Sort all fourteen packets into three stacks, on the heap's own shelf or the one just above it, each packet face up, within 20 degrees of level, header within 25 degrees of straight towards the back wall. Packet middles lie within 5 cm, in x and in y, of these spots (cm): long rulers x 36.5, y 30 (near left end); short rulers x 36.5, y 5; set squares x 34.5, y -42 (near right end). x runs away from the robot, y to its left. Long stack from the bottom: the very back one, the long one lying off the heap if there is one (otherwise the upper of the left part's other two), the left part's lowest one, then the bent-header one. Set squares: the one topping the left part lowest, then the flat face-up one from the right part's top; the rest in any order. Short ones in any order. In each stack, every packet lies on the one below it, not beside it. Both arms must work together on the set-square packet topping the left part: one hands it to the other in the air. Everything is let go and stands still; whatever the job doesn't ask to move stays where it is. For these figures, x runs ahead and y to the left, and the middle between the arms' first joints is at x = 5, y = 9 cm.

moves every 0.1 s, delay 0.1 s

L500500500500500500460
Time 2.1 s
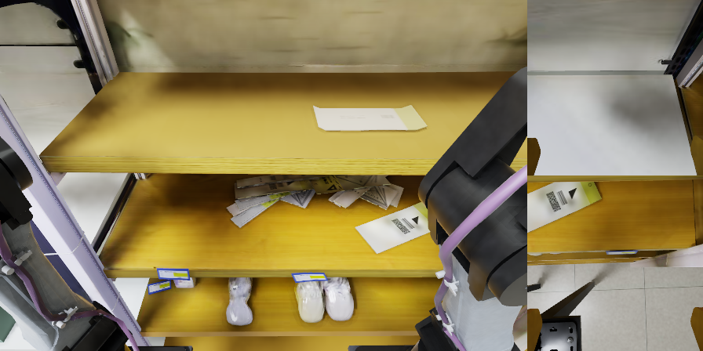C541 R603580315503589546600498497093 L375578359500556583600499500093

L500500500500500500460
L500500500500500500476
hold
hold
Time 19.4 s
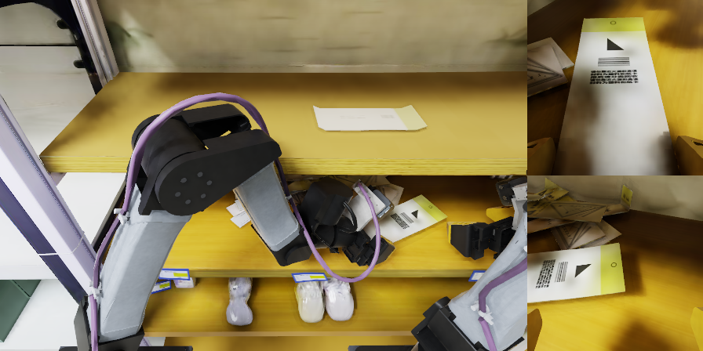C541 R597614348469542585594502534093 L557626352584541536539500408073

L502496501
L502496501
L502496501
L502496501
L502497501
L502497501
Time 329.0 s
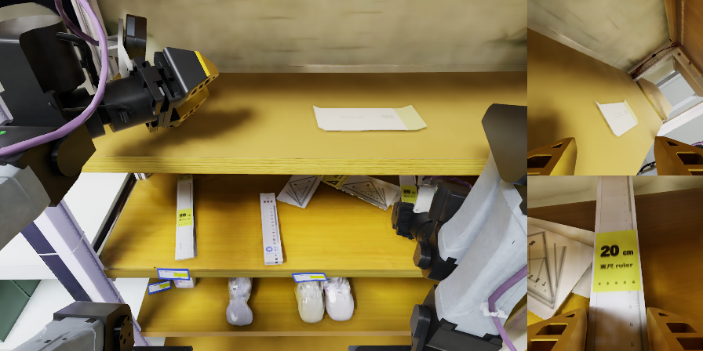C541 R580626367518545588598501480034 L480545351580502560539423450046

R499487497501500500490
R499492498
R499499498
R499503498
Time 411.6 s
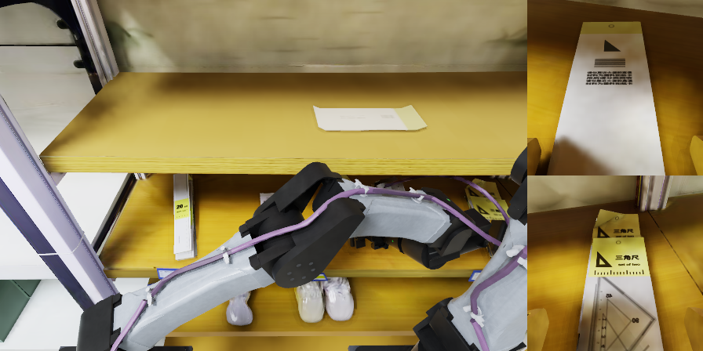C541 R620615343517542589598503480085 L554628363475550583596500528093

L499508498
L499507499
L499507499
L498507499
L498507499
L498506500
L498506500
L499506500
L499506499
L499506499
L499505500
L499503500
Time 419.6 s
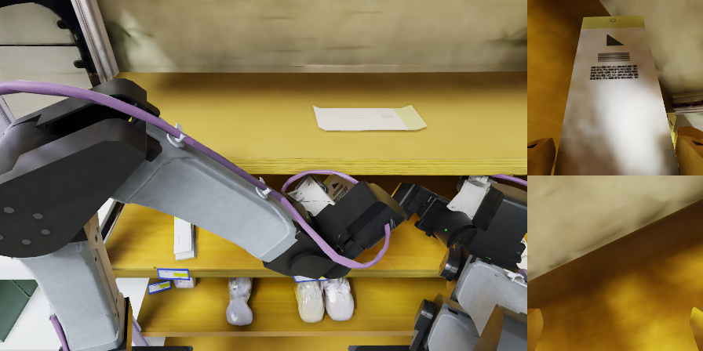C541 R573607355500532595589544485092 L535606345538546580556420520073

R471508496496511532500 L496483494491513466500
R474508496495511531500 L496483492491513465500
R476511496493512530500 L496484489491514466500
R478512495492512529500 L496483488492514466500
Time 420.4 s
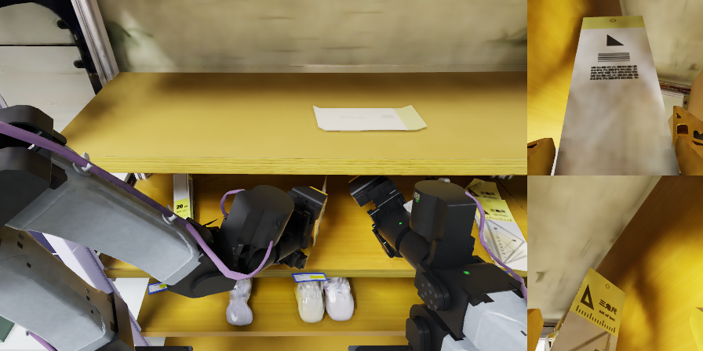C541 R547606353483535592551583478092 L521607341567534566517407532073

R481499496492514525500 L493483482492513472500
R486501497492514522500 L504478487497511478500
R490502497493514519500 L511477490500510484500
R494503497495513515500 L509480492501508488500
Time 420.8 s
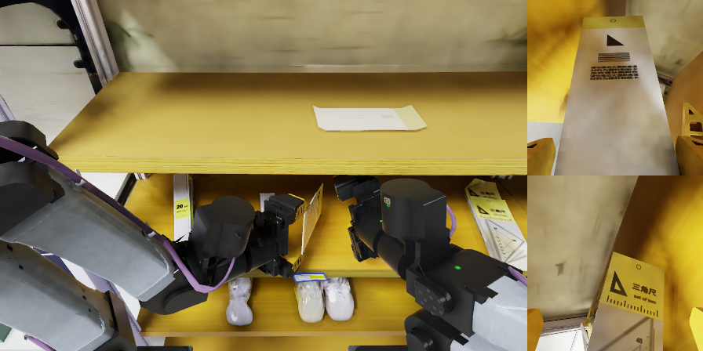C541 R536606351478537590529591469092 L517607338576526559502408539073

R496502498496511512500 L506485494501506491500
R499502498497510509500 L504488495500505492500
R500501499498509508500 L503489496501504493500
R499501499499507507500 L503491497501503495500
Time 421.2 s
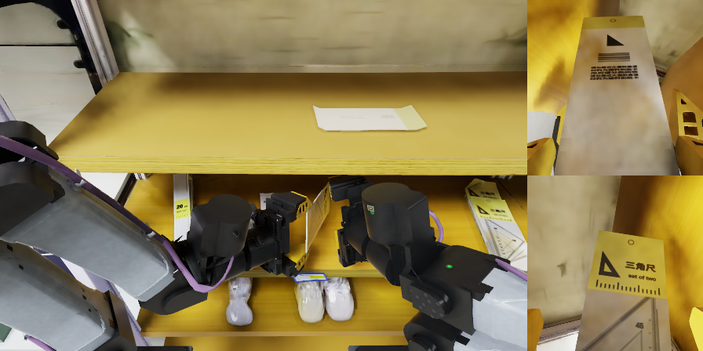C541 R532607349478539589516592463092 L518605337579523556498408540073

R499501500499507506500 L503492498501502496500
R498501500499506505500 L502495499
R498501500499506505500 L500497500
R500498501501505504500
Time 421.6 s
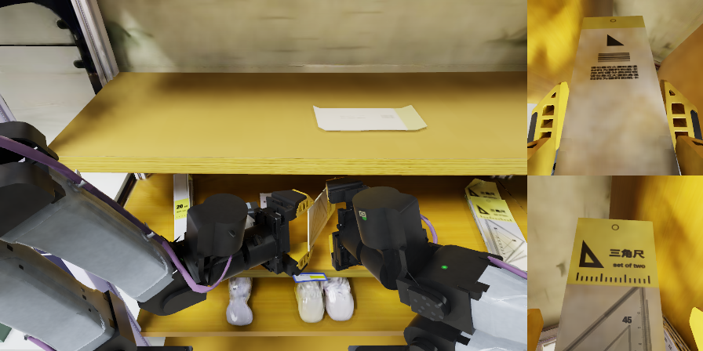C541 R530608347477541588510591460092 L519602336582519554495408539073

R503496503502505502500
R504495504502505501500
R504496503502504500500
R503496503502504500500
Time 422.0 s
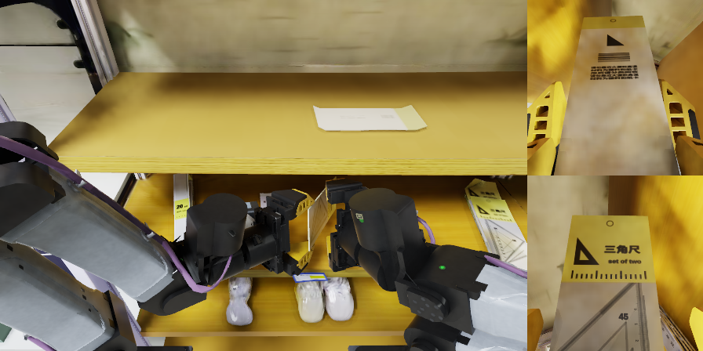C541 R529608347478541588507591459092 L519602336582518554495408539073

R503496503502503500500
R502497503502503500500
R502497502
R501498501
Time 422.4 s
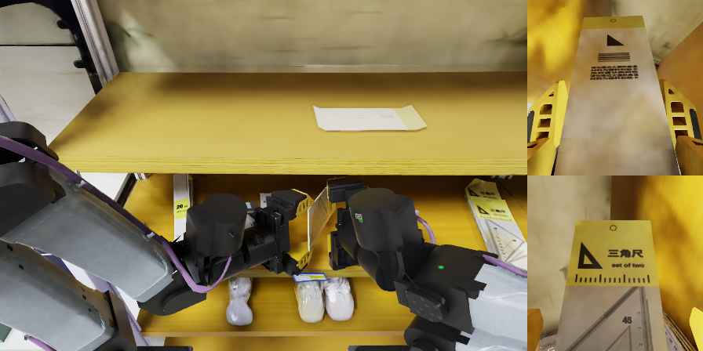C541 R530608348480540589506592460092 L519602336582518554495408539073

hold
hold
L500502501
L500502501
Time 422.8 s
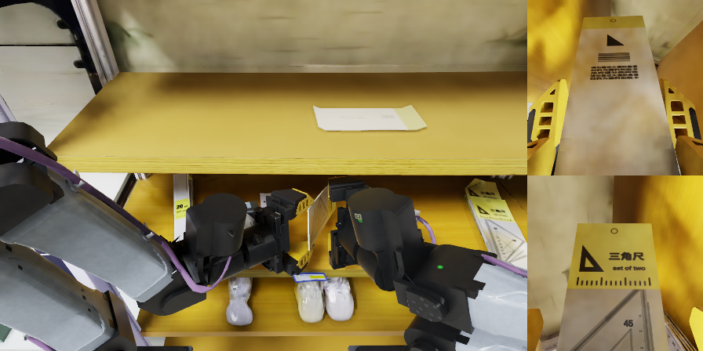C541 R530607348481539590505592461092 L519602336582518554495408539073

L500502501
L500502501
L500502500
L500502500
L500502500
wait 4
R497501501499499501500
R495501502498500501500
R495501502
R496501502
hold
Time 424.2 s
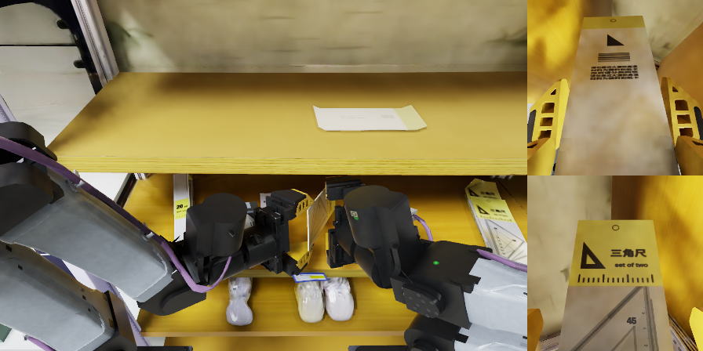C541 R529607348481540589505591460092 L519602336582519555495408539073

hold
R497501501
R495502502
R494503503
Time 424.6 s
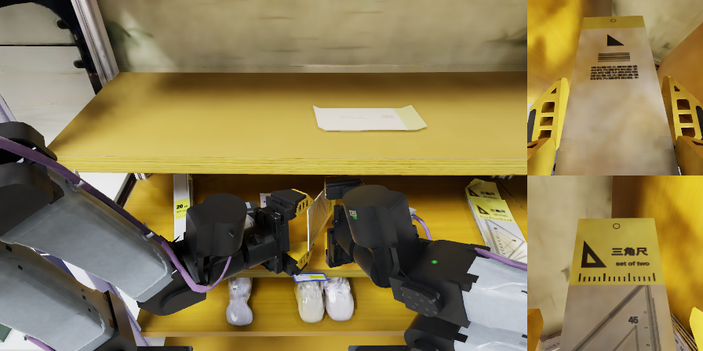C541 R528607349480541589505591460092 L519602336582519555495408539073

R494501504
R495500505
R494498505
R497498504
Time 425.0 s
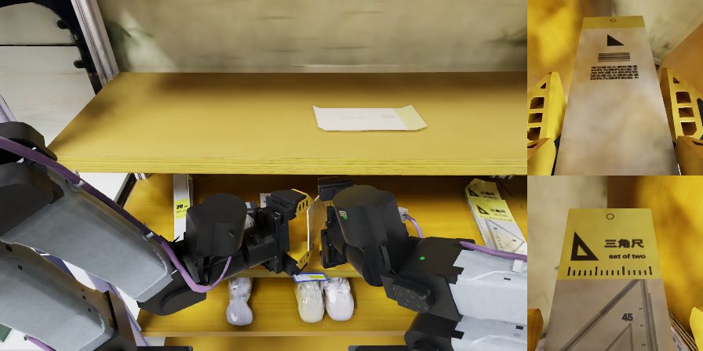C541 R526609349480542588506591458092 L519602336582519555495408539073

R499497503
R501497502
R501499501
hold
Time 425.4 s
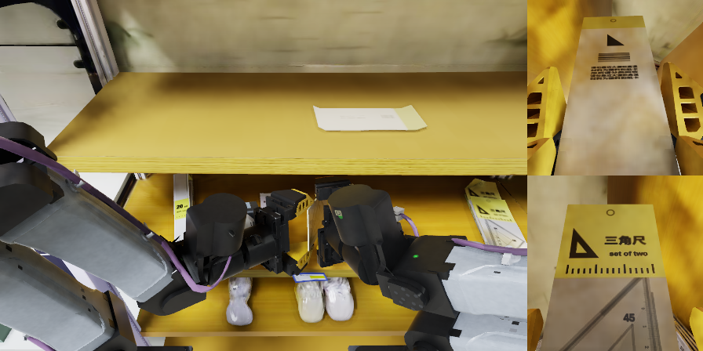C541 R525609350480542589506591458092 L519602336582519555495408539073

hold
hold
hold
hold
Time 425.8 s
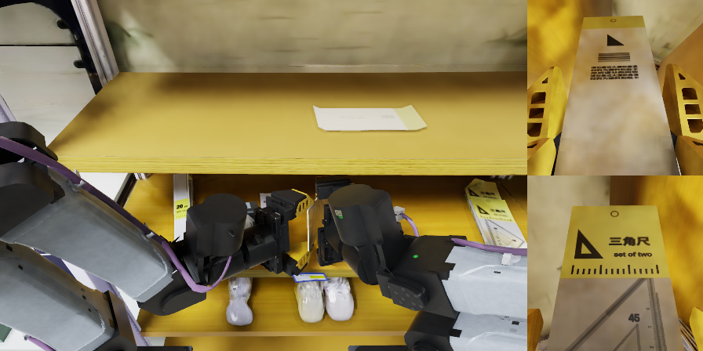C541 R525609350480541589505591459092 L519603336582519554495408539073

R501500500500500500473
R500501500500500500473
R500501500499499500485
R500501500499499500492
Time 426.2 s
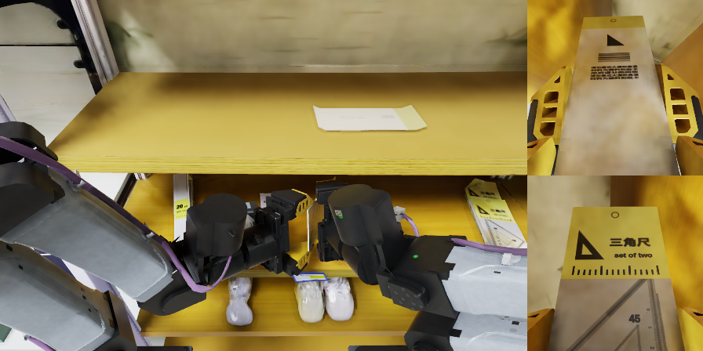C541 R525609350481541589505591459074 L519602336582519555495408539073

R500500500500499500492
R499502499499499499492
R499502499
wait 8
L500500500501500500520
L500500500501500500520
L500500500501500500514
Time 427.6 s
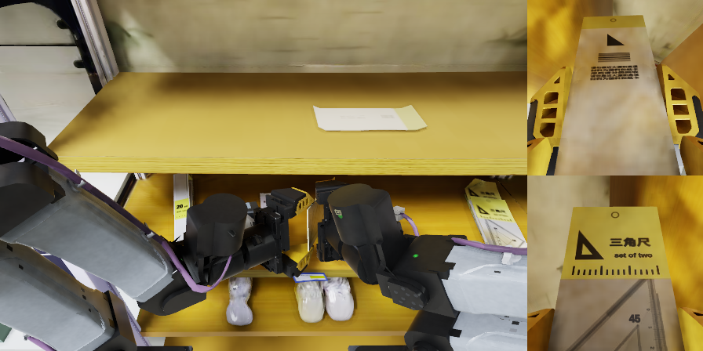C541 R525609350480541589505591459074 L519603336582519554495408539086

L500498500
L500497500
L500497500
L500497500
L500497500
R506499498 L491500504
R510498496 L482502508
R522494500502500492490 L476501508502500505460
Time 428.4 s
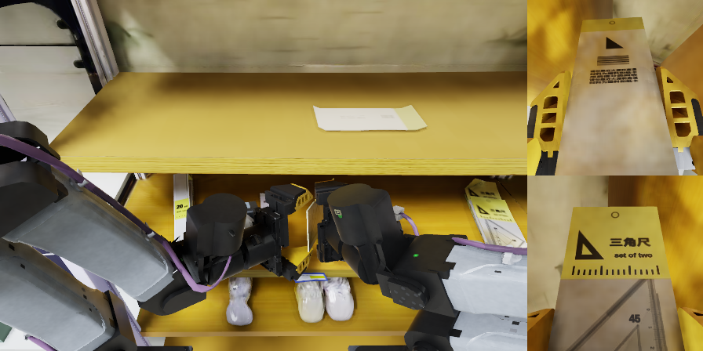C541 R525608350480542589506591459074 L517603337581519556495408539093

R533492505504498484490 L476497503504503510460
R540498505504497477490 L476495497506504515478
R539502502503493473490 L472508494504504521500
R535509498501491471490 L468523491501504527500
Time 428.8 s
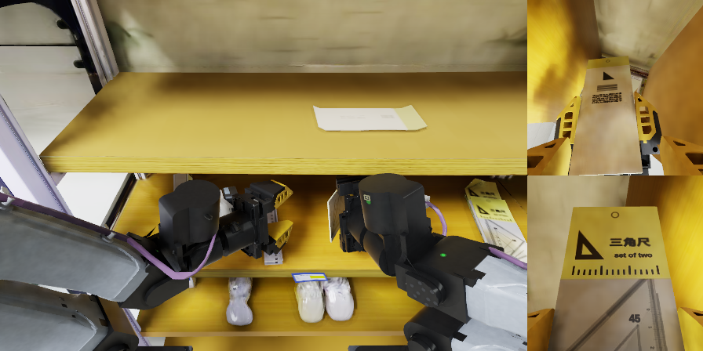C541 R537603353489537592515592464074 L509597341578517560497405530053

R533517495499490469490 L464529490499503530500
R531523493496489468490 L462528487498503530500
R530524492495489469490 L463524485498504529500
R529523491493489470490 L463520482497504528500
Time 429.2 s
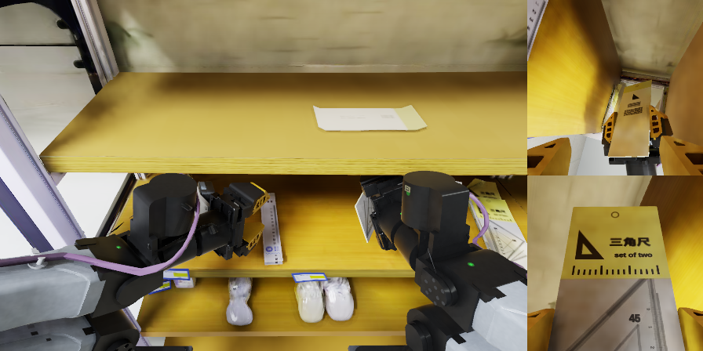C541 R553603353499536593540586467074 L497600340572530563518405524053

R527522491493488471490 L462519480497504528500
R525520492493488472490 L459519476496504528500
R524518494493488473490 L456520474496503529500
R511514497495488480490 L467518476495504523500
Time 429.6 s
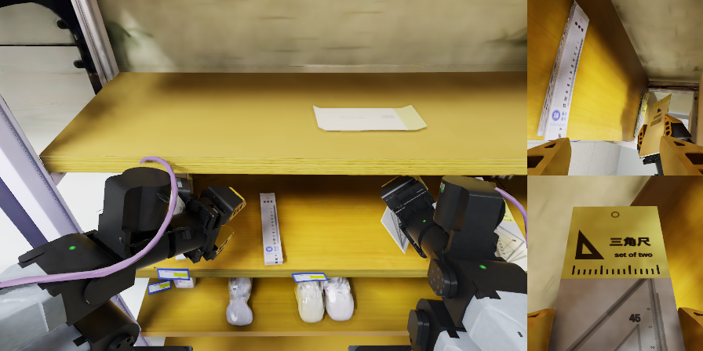C541 R567606351510541591562569462074 L485600338562542566539410520053

R512513499495488480490 L467519476494504523500
R517510502496488478490 L462522477494502525500
R516506503499491483490 L470514481496502519500
R519501506501491480490 L471512483497502519500
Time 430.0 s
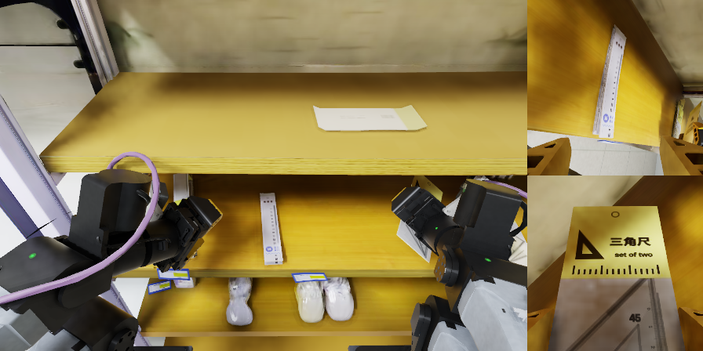C541 R575611349514548587576551459074 L473604334550555567557421522053

R523495508504489477490 L469515486496502521500
R534495507504490474490 L464514491498501523500
R539495505504489471490 L465513494499502524500
R525490507505488476490 L478509493499504518500
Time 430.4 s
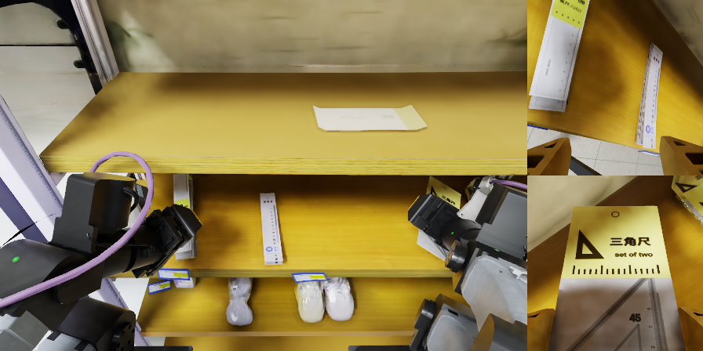C541 R585615349520550584584535459074 L462608334534564568571435525053

R525484507507487476490 L483507496501506517500
R529481506507488476490 L483507500502506517500
R535480505507490477490 L481508503503504516500
R537479509505489479490 L483510506505505516500
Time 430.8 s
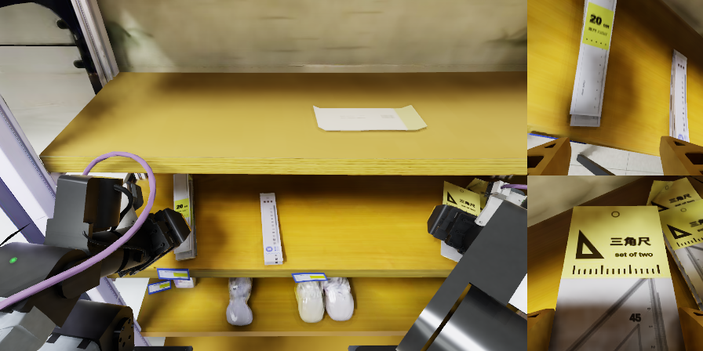C541 R596617347523549584591519463074 L456609335525567570582447521053

R538480513504488482490 L486511509507506516500
R534478515504488484490 L489510509507506514500
R533486517502489488490 L491506514510507515500
R531493518501489491490 L490504519512507516500
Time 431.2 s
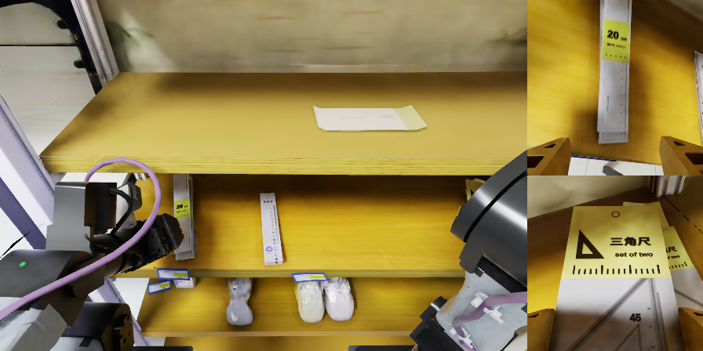C541 R609615349524548584595508469074 L451613337518566573590459514053

R530500518500491495490 L491505520512507515500
R527502516500492496490 L491506519511506514500
R520503515500493497490 L492507519509506513500
R515504513500494499490 L492509519508506513500
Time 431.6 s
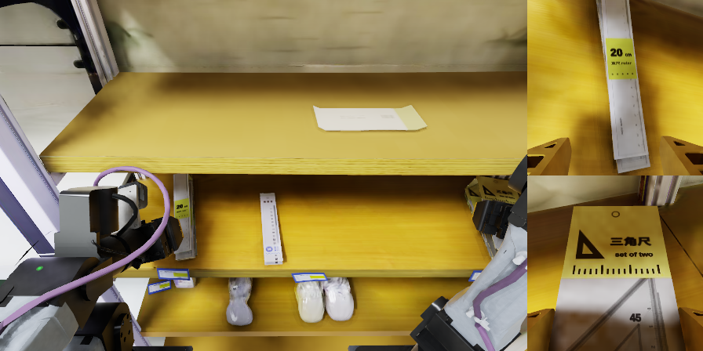C541 R620617354521550584597502475074 L449615342515561578596471504053

R509504510500495500490 L492511518507506512500
R504504507501496501490 L493512517506506511500
R498503504501496502490 L496505512506505508500
R496503503501497503490 L500498509505504504500
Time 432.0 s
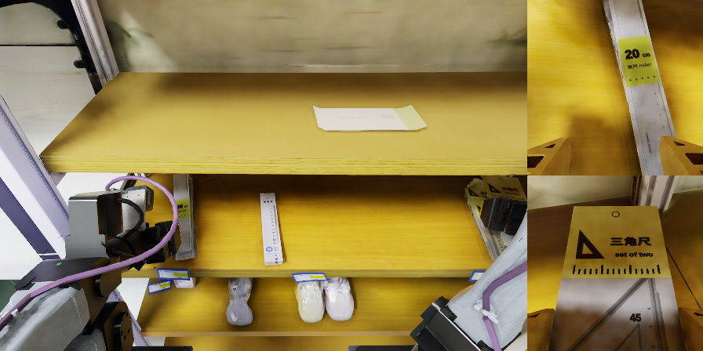C541 R624618357520551584597499477074 L446621346511561578599483499053

R495507502500497503490 L501493506505502501500
R495511502498497504490 L501496503503501500500
R494511502498497504490
R495512501498498504490
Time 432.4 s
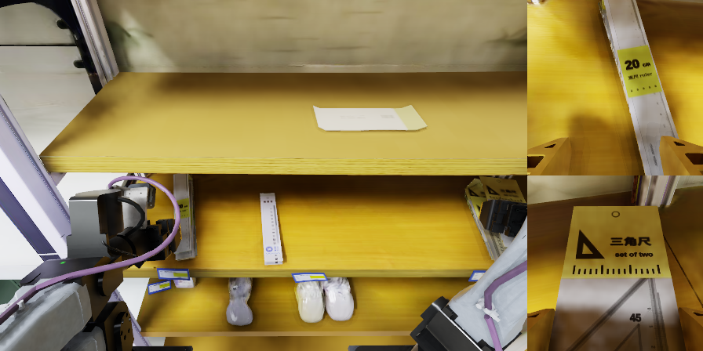C541 R625620357519553583598499478074 L446620348510558581599487497053

R496511501497499503490 L502501499
R497513501497499503490 L502501499
R497511501497499503490 L501501499
R497510501498499503490 L501501499
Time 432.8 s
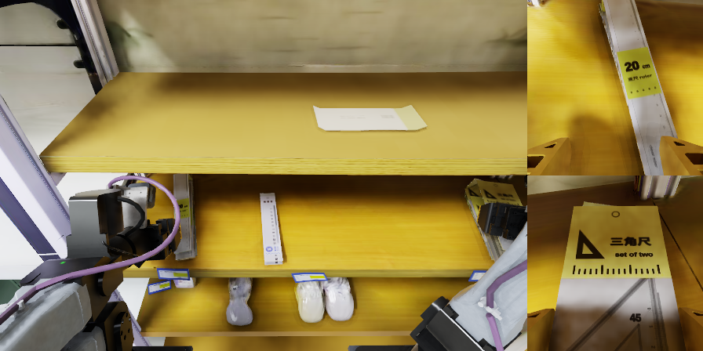C541 R625622357518555582598500479074 L446620348510558581599487496053

R496510501 L502501499
R496511501
R496511501
R497508502
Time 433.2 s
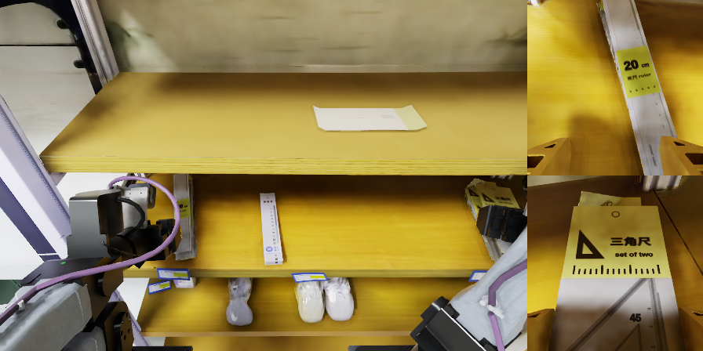C541 R624624357517556581598501479074 L446620348511558581599487496053

R497505502
R498503502
R498502502
R497502502
R497502502
